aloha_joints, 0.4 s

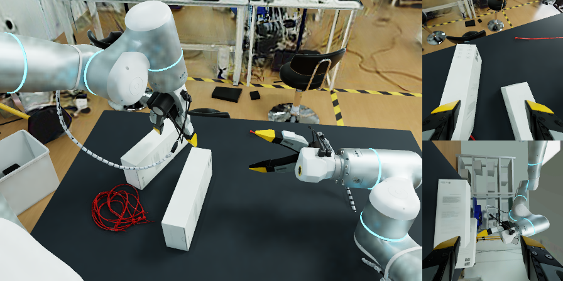R joints -42 78 -24 89 -42 18 -95, 776 -2 206, -11 99 4, 2 -4 100, 109. L joints 116 52 15 88 64 44 -94, 853 222 154, 23 -9 -97, -34 -94 1, 109. Camera 164 22 792, 73 11 -67, 14 -99 0
[2.023, 0.906, 0.259, 1.539, 1.125, 0.765, -1.635, 0.78, -0.734, 1.353, -0.422, 1.547, -0.731, 0.310, -1.659, 0.78]

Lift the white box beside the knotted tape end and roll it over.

[1.743, 0.889, 0.315, 1.297, 1.222, 0.670, -1.403, 0.78, -0.734, 1.353, -0.422, 1.547, -0.731, 0.310, -1.659, 0.79]
